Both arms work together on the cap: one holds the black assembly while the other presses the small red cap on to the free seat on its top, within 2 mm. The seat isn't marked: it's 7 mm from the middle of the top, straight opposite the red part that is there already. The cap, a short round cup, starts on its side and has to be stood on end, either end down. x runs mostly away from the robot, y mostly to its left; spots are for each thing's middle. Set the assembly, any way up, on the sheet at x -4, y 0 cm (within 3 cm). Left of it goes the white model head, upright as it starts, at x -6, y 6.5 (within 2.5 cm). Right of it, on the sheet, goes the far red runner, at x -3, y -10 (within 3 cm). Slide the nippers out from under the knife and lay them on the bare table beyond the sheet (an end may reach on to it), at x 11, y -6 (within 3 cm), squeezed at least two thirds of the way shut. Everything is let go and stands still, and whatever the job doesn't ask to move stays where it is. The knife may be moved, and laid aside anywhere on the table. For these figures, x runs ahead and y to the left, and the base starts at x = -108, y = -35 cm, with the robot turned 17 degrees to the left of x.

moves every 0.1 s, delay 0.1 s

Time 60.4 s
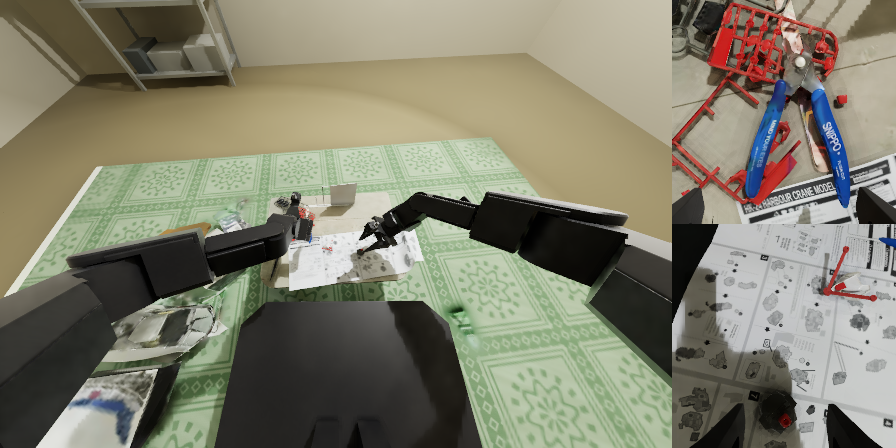C560 R523648313434571475461496592041e599565291 L467646330499589545599508485075e409574275

R500501506501481496500 L505503506496499500507
R500502505501481497500 L505505505497499501505
R499502504500481497500 L505508503
R500502505500481496500 L505510502
R499501507501481496500 L502513500
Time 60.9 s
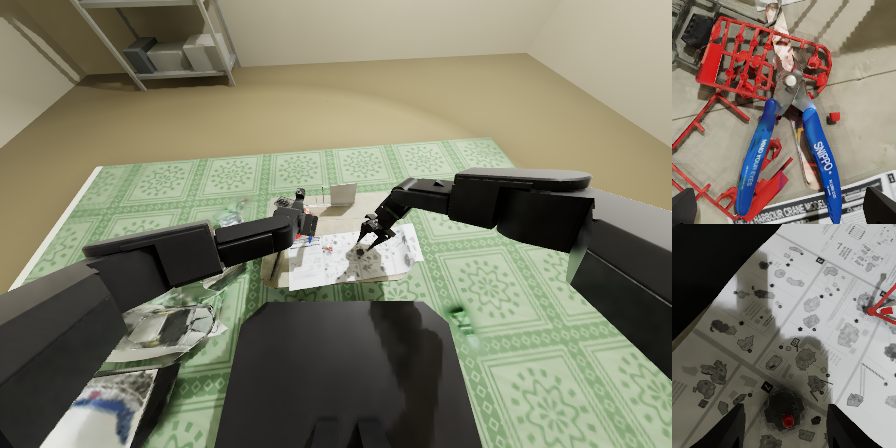C560 R524648313448571453432498573041e586558301 L469647333497591542598509485082e413574279

R500501507502481497500 L501515498
R499506505502488497500 L500513496
R499510503501494497500 L500510495
R499511501501496499500 L501510494
R499510501501497499500 L502511493497500499500
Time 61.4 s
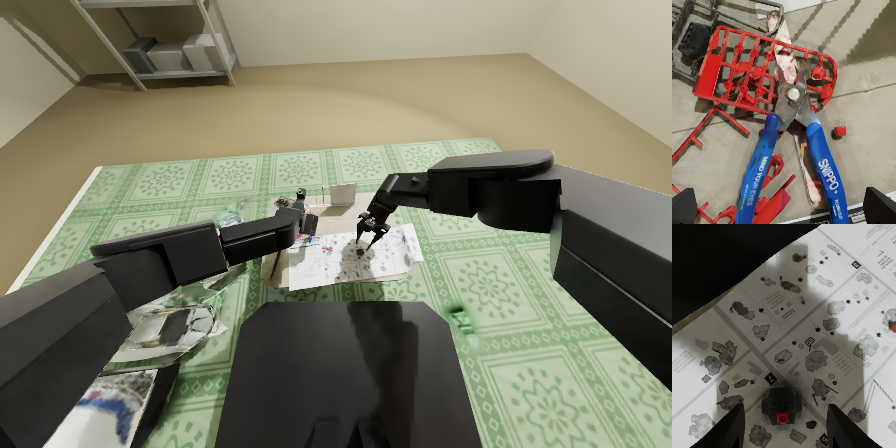C560 R523649314461573443417499556041e573555306 L469649335497590543598510485082e414574279

R498510500500497499500 L502511492497500499500
R498512498500497499500 L501510492
R497512496501497498500 L502510492
R498508497 L502510491
R498504499 L502509491497499499500
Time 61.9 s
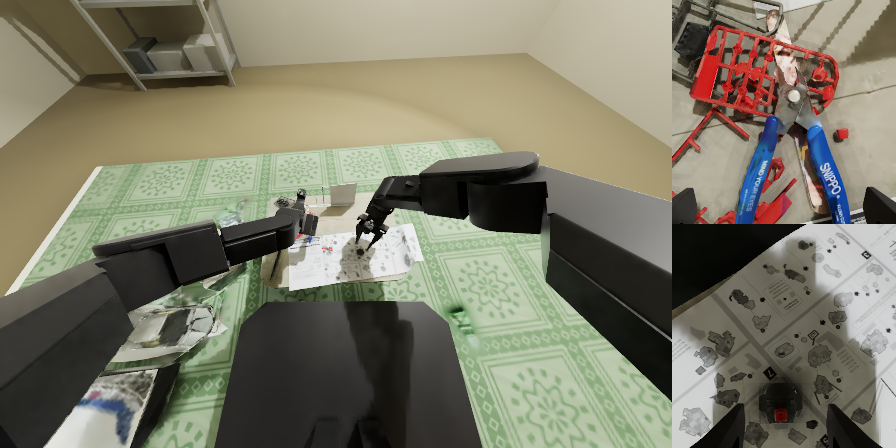C560 R523652314464573442415500553041e570556306 L469650335497590542598511485082e415575279

R498503499 L502508492
R498503499 L502508492
R498503499 L502508492
R497503499 L501506494
R498503499 L501504497
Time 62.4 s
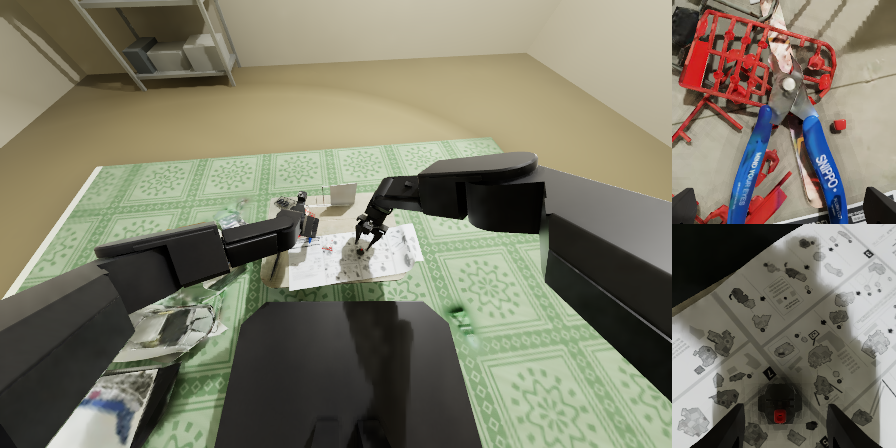C560 R523652314464574443415500552041e569556306 L469652333497591541598510485082e415575279

R500503499
hold
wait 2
R501506498500499501500 L500507500500501499500
R501510495 L500511500
R501512493499499500500 L498513499
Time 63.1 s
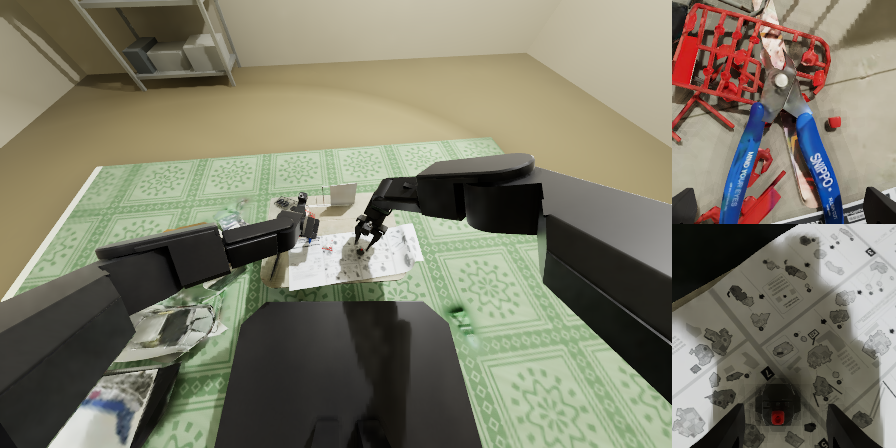C560 R523654314465574443414499552041e568557306 L470653333499591540598508484082e415576278

R499509494 L499510499
R498507498 L501508500
R498507499 L500508501
R499509498 L500509501
R499509497 L499509500
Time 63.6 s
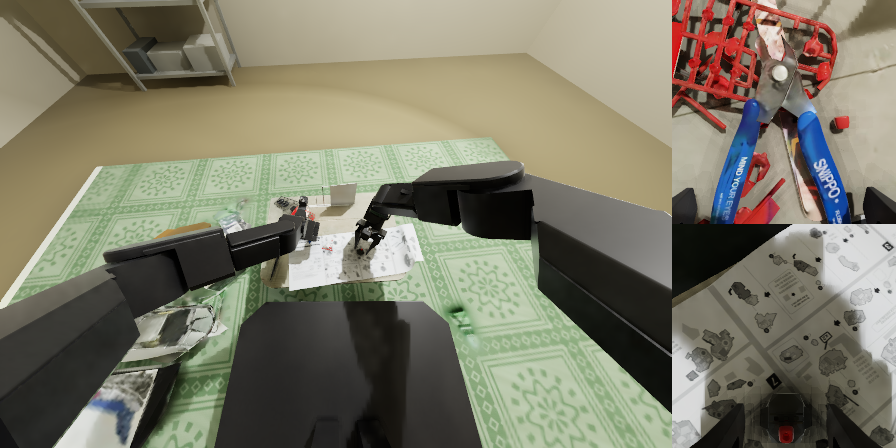C560 R523657312465574442414499551041e567560305 L470658333499592540598508484082e417578278

R499506498 L499506500
R499502500 L500503500
hold
hold
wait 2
R499500501500499500471 L500500500501501500460
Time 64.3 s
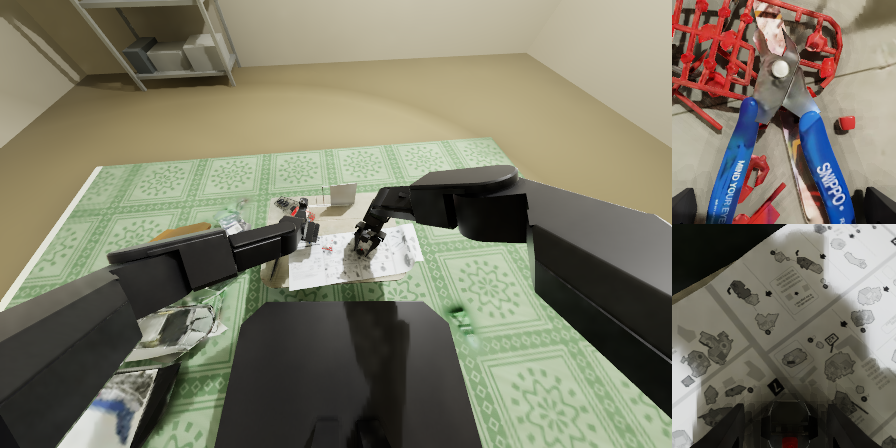C560 R523659311465573442414500551041e565561304 L470659333498592540598509485082e417579277

R499500501500499500471 L500500500501501499460
R499501502501499500483 L500501500500500500460
R500501502500500500487 L498501499500500500474
R501501501500500500487 L499501500500500500475
R501501501500500500487 L498501499500500500475
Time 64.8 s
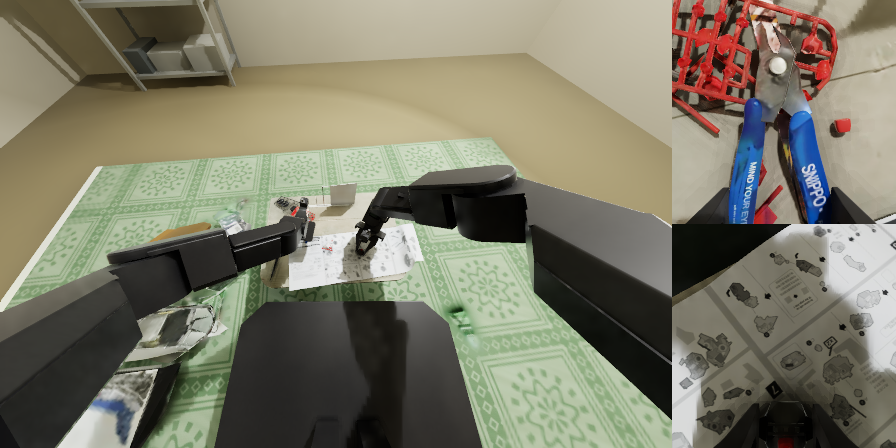C560 R522659311465573441414500550026e566561304 L470659333499591541598508484048e417579277

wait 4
R501489498500503501490 L500494500
R501476497501507501490 L501486500
R501477496500513505490 L502479502
R498484499501516508490 L501476504
R496492496500518508490 L506476509503503500490
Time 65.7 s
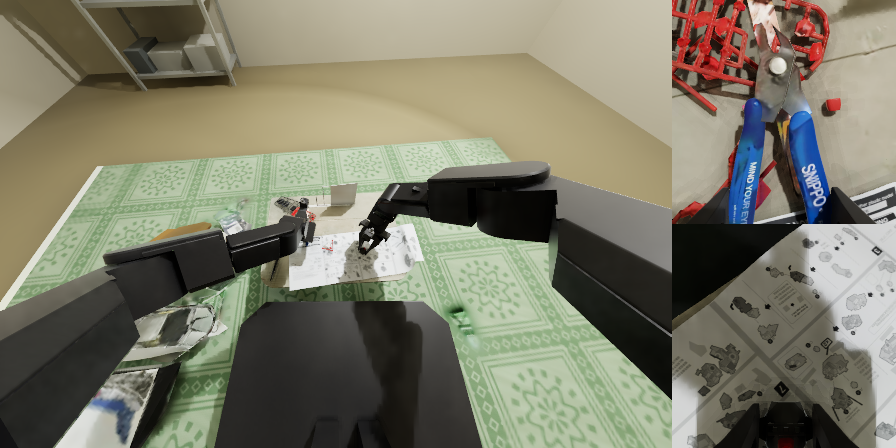C560 R524654311458575448421498561026e577559303 L471656330499593537599507485048e416578277

R496495489498518508490 L511478513503505500490
R499497487498518507490 L515485513502506500490
R499495491499518507490 L520489512502507500490
R498493493500518508490 L521492512502508500490
R497493493500518508490 L526494513502508499490
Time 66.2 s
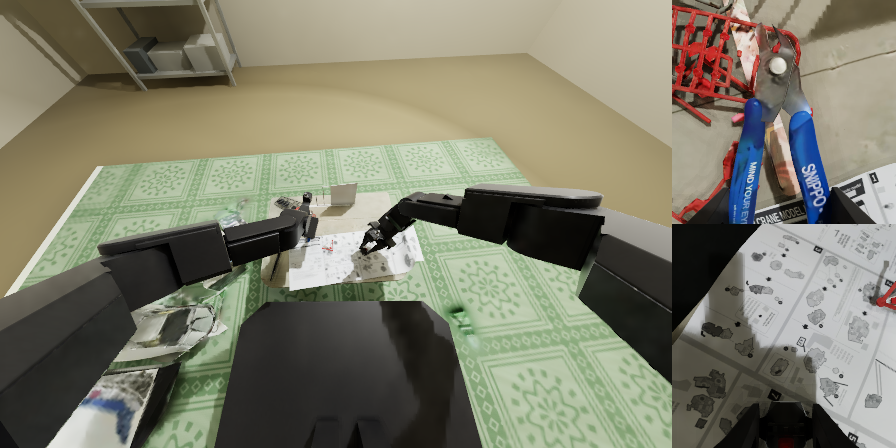C560 R524652310438571467445491583026e594564294 L475651332502593537597506478048e416575280

R499493491500518507490 L521495514502506500490
R499493492500518507490 L518496514502506501490
R499493492500517508490 L518496514502506501490
R500493493501517507490 L519496515502506501490
R500493493500518506490 L520495515502506501490
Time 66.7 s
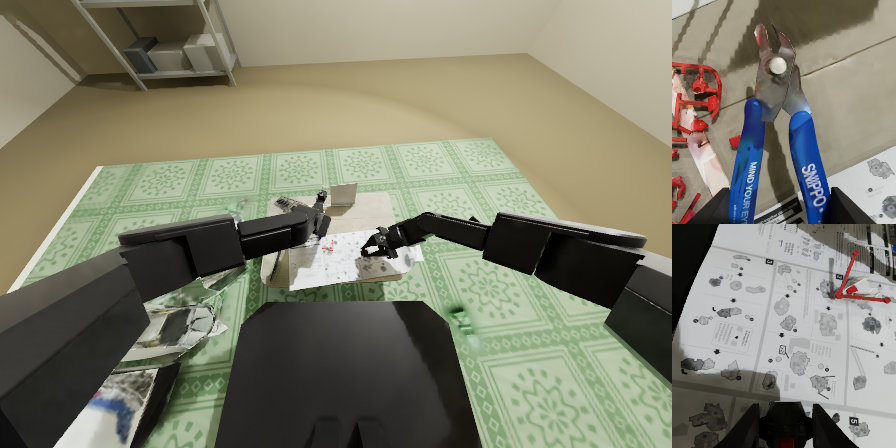C560 R524651308424565491476485596026e608570280 L486651334509593535594504467048e422575284

R500493492500518507490 L519495515502506501490
R500493493501517507490e516516464 L519495515502507500490
R500493492500517507490 L518496515502506501490
R500492494500518507490 L517496514501505501490
R501492494501518506490 L520496513501506500490
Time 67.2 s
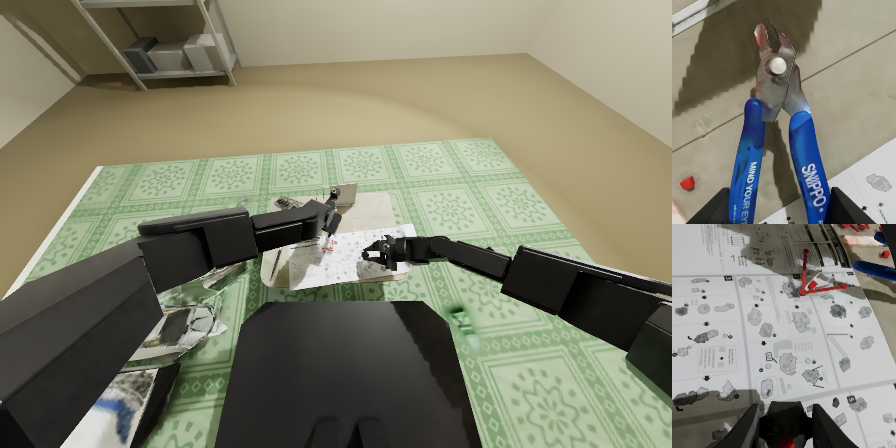C560 R524650306420558518509482598026e615577265 L496651336513593533590503457048e429574288

R502491495501518507490 L520496514502506500490
R501493492500517507490 L519497514501506501490
R502494493500517506490 L518497513501506501490
R502493494500518506490 L519495514501505500490
R501492494500518507490 L518496513501505500490
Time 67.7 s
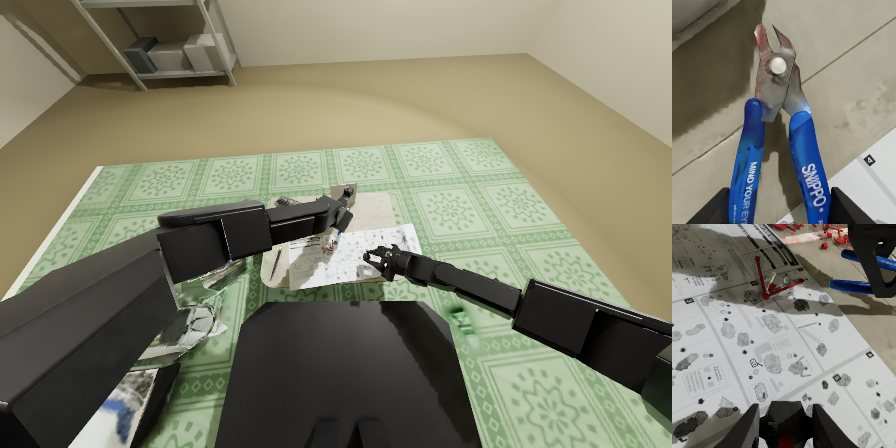C560 R526648305426550545542482589026e618583251 L505651338518594530585501447048e436573292

R499493494500517507490 L519496514501506501490
R496493495500517507490 L519496513501506501490
R495492495501518508490 L519495514501505501490
R497492494501518508490 L518496513501505500490
R498494493500518507490 L518496514501505500490
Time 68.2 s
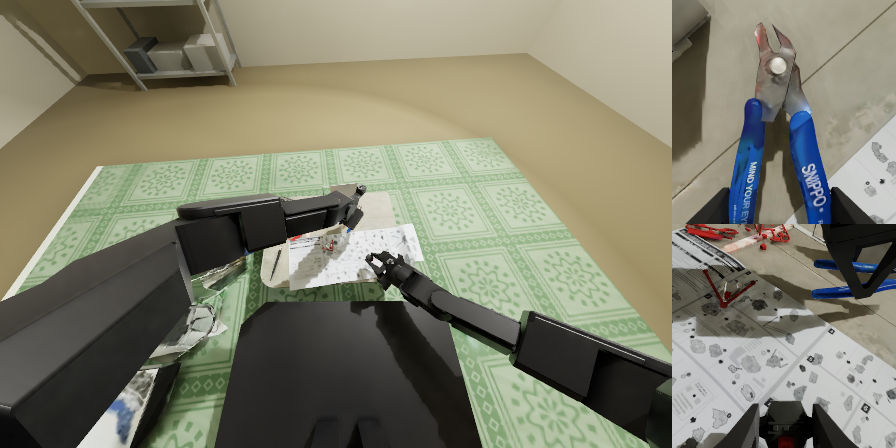C560 R528647303441544568570485570026e615589237 L515651341522594527579499438048e444571295

R498493496500518507490 L518496514501505501490
R498493496501518507490 L518496515501505501490
R499493496501518507490e477517468 L519496514501506500490
R500494495501517507490e475517468 L518496514501505500490
R501494496501519507490 L514500514501504501490
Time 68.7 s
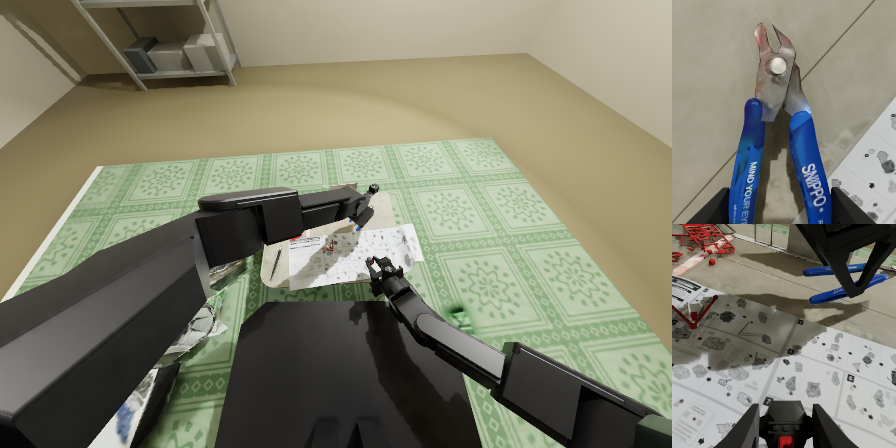C560 R528645300462539584589492544026e605597224 L525651342526594522571497430048e453569298

R502495497501519506490 L513503514502504501490
R501495498501517506490 L507508512502502501490
R501496497501514505490 L502509511
R503497498501511504490 L498510509
R503499499500507502490 L499506506
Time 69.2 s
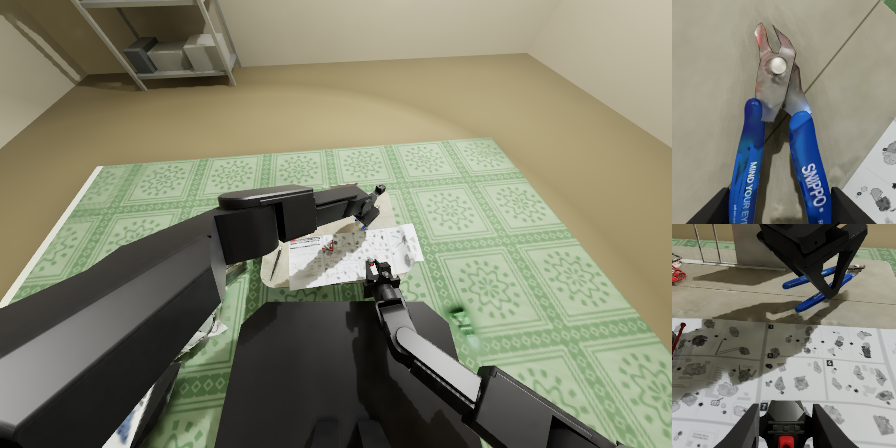C560 R528643299484535592598499518026e593602213 L530654345528594522568497427048e461569299

R503501500500503501490 L500504505
R504500501 L502505504
R505501501 L501508503
R504501500 L501509501
R504501500 L500510500
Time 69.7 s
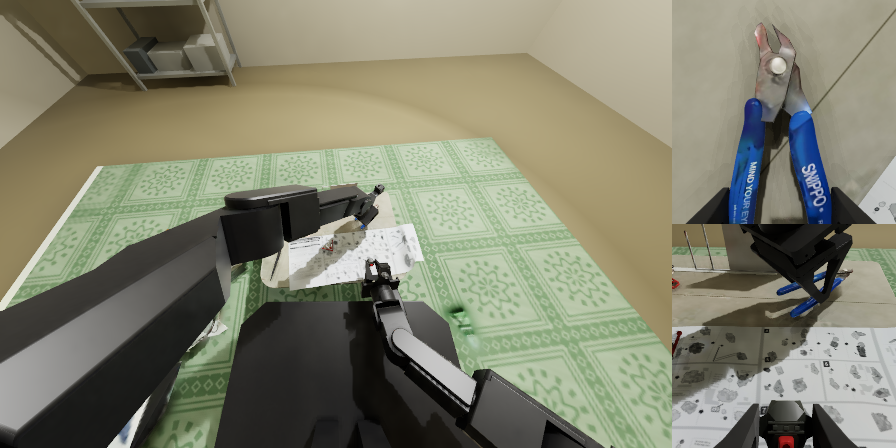C560 R528642299487534593599500514026e591603212 L530656347527593523568498427048e463569298

R503502500 L500508501
R502502500 L501504502
L500501502
hold
hold
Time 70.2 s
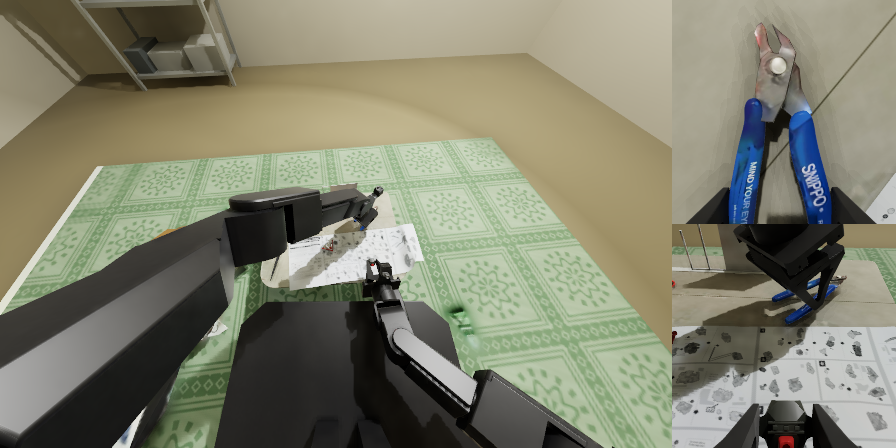C560 R529643299487534593599500513026e591603211 L529659347527594522569498427048e465569298

hold
L501500501
L502500502
L502500502
L501500502
L499501501
L498501501
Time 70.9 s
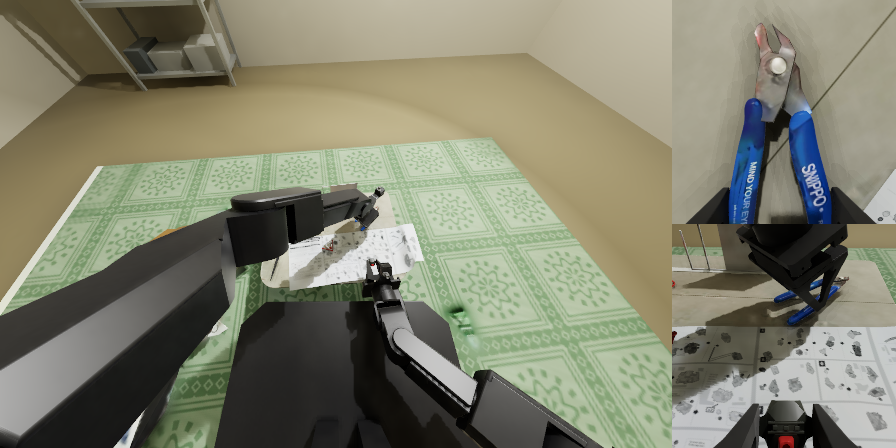C560 R529643299487534593599500513026e591603211 L530659346527594522568498427048e466569298

L498501501
L498501501
L498501501
L498502501
hold
L499501500
L498501500
L500501500
hold
L501503500
L499505500
L498505501500499501504
L500503501
L502502499
L503501499500501500490
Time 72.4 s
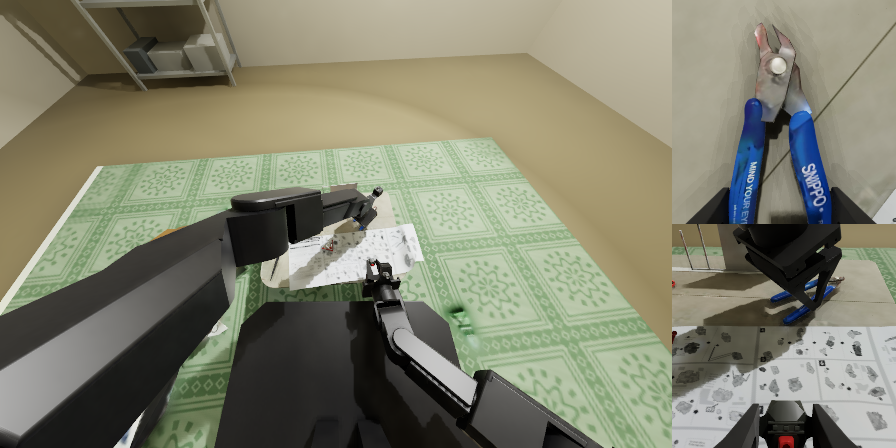C560 R529643299487534593599500513026e591603211 L529659347526594523569499427048e466569298

L504501498
L504501499500500500514
L503501499500500500512
L502501499500500500509
hold
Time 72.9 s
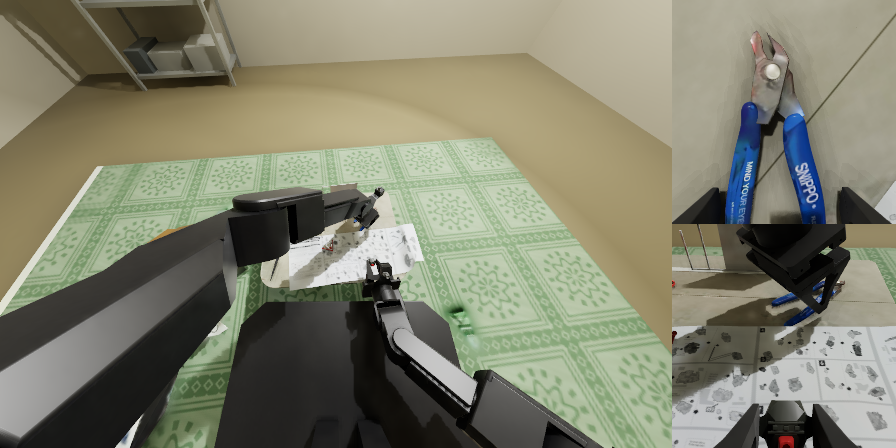C560 R529643299487534593599500513026e591603211 L530659347526594523568499427058e466569298

hold
L499502500
L496483500500499500500
L492465499501498499500
L489467496505495495495
L478476502509489494495
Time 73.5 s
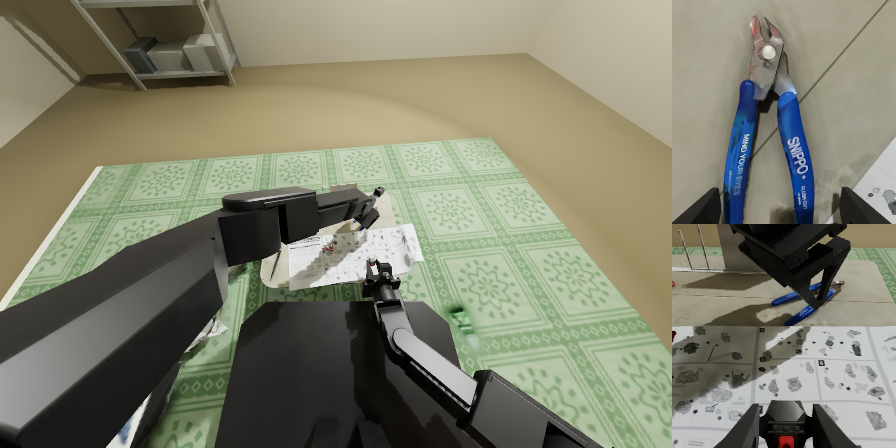C560 R529643299487534593599500513026e591603211 L527654345523594524571500430058e460570298

L474489495509487494492
L473497488507487494495
L473502483506488494492
L472499489507487495495
L470497491507486495493
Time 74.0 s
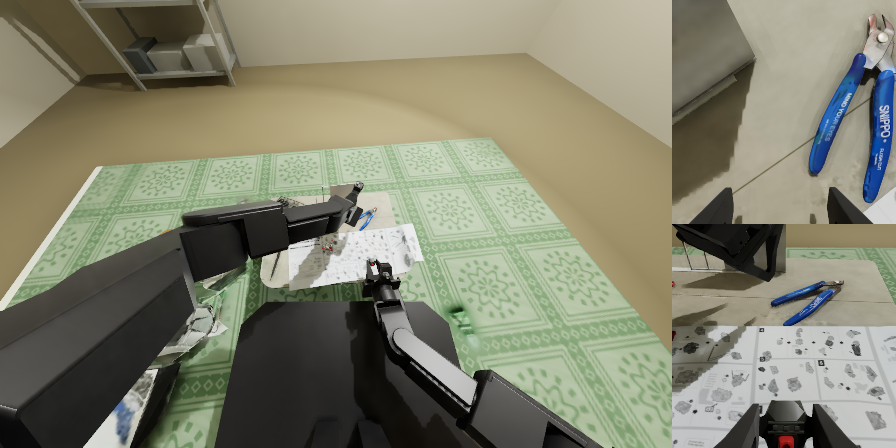C560 R529643299487534593599500513026e591603211 L512649346519586546587506452045e442575292

L470497491507486495495
L469499490507486495492
L469499491507486495495
L468498492507485495493
L467498493508485495495
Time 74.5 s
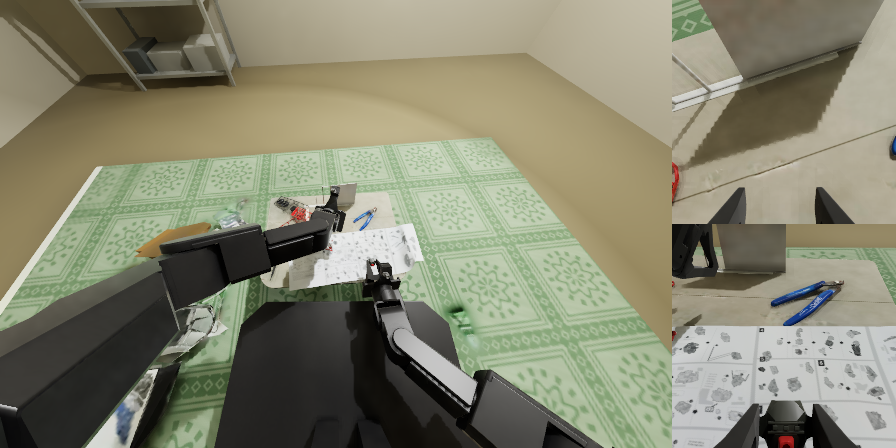C560 R529643299487534593599500513026e591603211 L496648344510577563597506478033e432583282

L469498493507486495492
L472500493506488496495
L478499495505491497500
L486504497503494498500
L491508498502497499500
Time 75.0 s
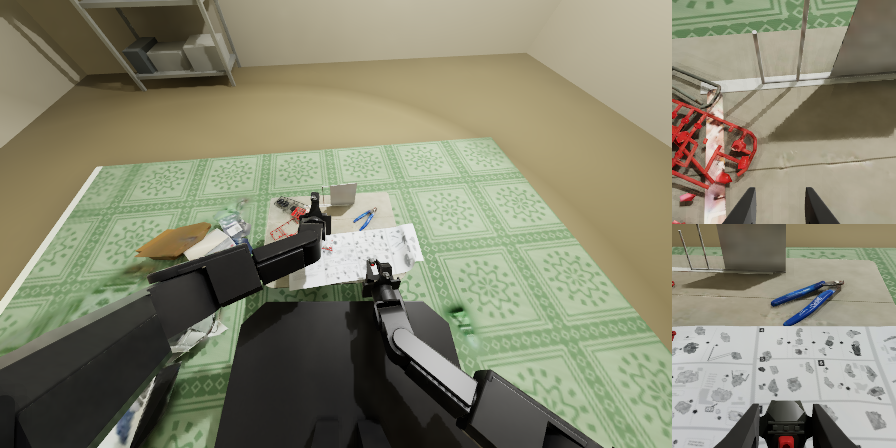C560 R529643299487534593599500513026e591603211 L484648342499569573600502499024e427589272

L492511498500497499500
L491513498
L491513498499497500500
L493512498
L495513496499498499500
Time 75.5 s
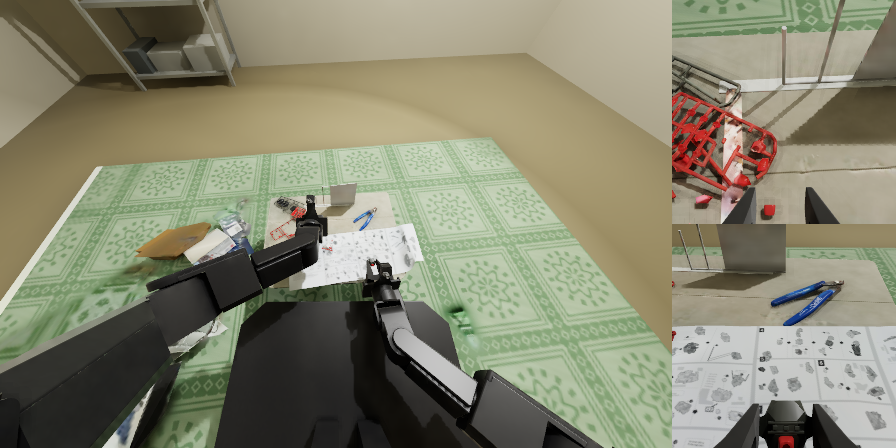C560 R529643299487534593599500513026e591603211 L481651342497566575600502503024e427591269

L498513496
L499510496
L499507497
L500504498
L500504498
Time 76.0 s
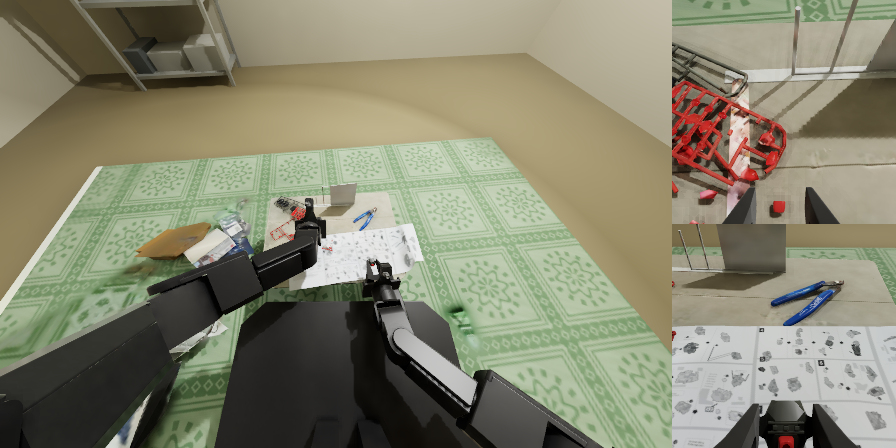C560 R529643299487534593599500513026e591603211 L479653341496566575600502503024e427592267

L500504498
L500504498
L500503499
L501503499
L501502499
L501502499
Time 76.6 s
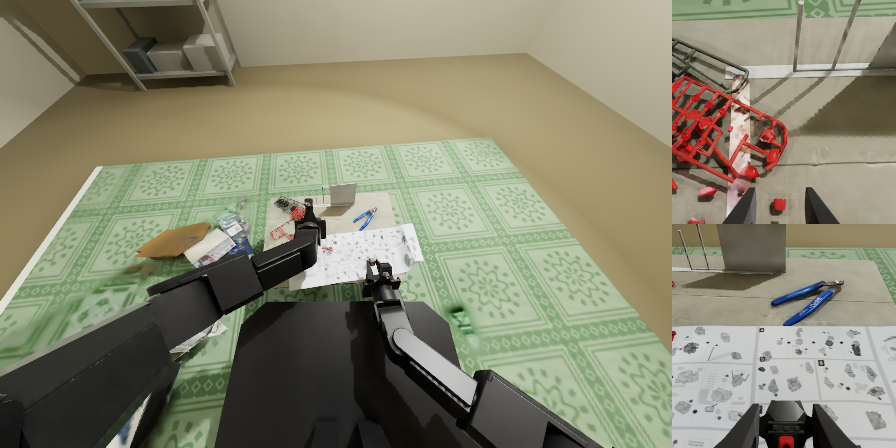C560 R529643299487534593599500513026e591603211 L479654341496567574600501504024e427592267

hold
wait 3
L500505500
L499509500501501499500
L498512500
L495511499499501501500
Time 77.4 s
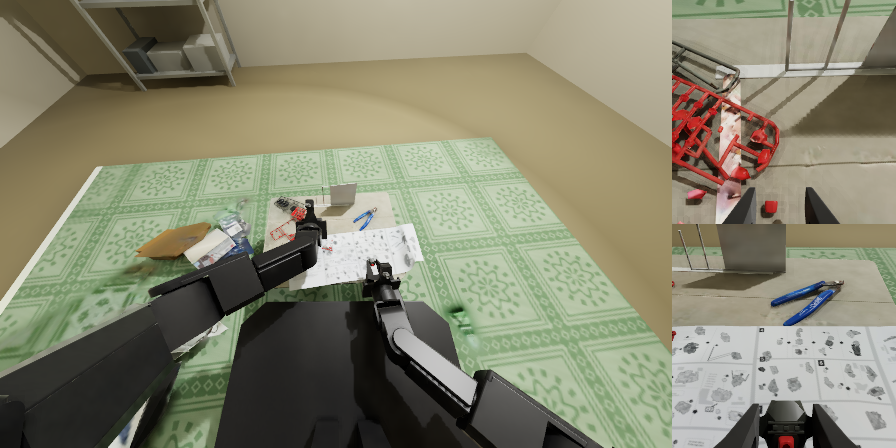C560 R529643299487534593599500513026e591603211 L480655341498566575600499503024e428592267

L498508500
L499507501
L499509500
L499508500
L499505499
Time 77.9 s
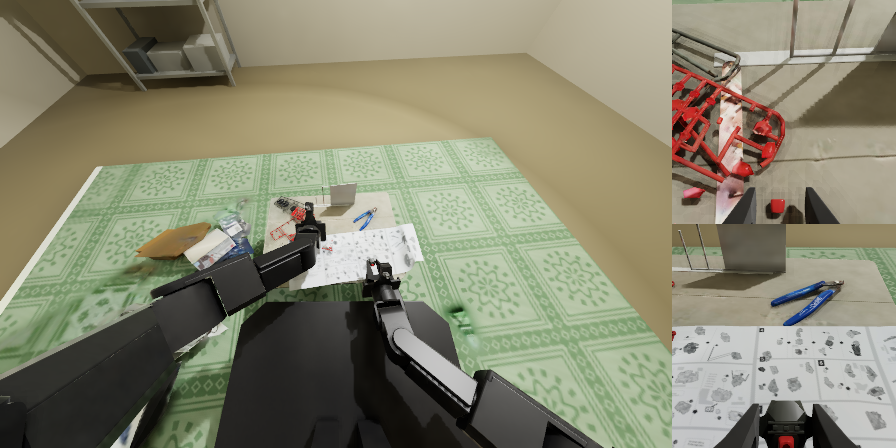C560 R529643299487534593599500513026e591603211 L480659341499566575600500502024e428593266

L498503499
hold
hold
hold
L499501500500500500477
L499501500500499500477
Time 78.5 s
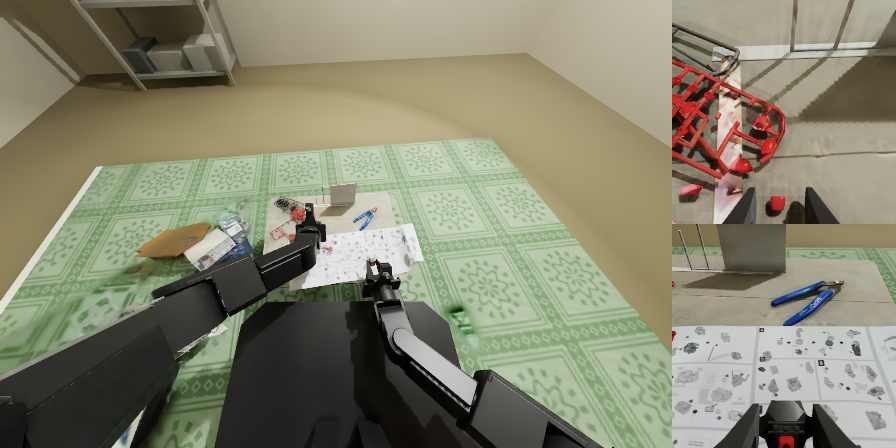C560 R526646299487534593599500513026e588606211 L476663341499566575600500502017e425596266

L499501500500499500491
hold
hold
L501501500500500500495
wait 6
R492499510502501500490 L500489499493500500495
R483497520504501500490 L500476498485500500495
R475496528506501501490 L504466498485501499495
